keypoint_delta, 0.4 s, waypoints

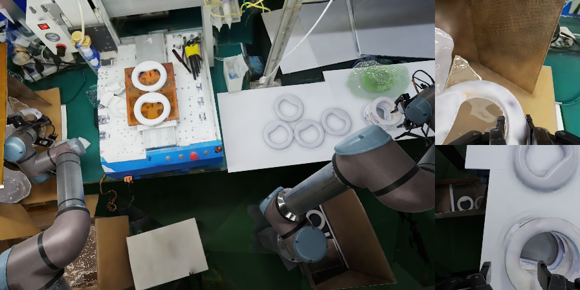R 742 1107 434, 0 100 0, -21 0 98, 60. L -767 1165 453, -22 73 65, 94 -2 35, 27. Camera 1220, 0 96 28, 100 0 0

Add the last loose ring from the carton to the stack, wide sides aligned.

R500501500498501503500501494 L502494499473498492524497511
